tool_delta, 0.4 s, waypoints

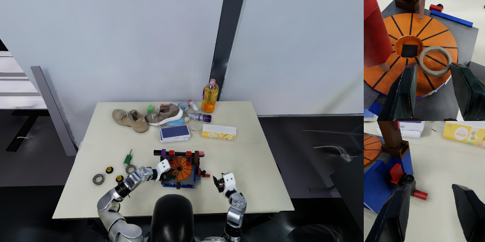R 207 862 393, -34 36 87, 93 2 36, 42. L -11 874 410, 81 51 29, 37 -5 -93, 34. Camera 987, 2 75 66, 100 -3 0

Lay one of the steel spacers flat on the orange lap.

R500500500500500500501 L503500502500501502466
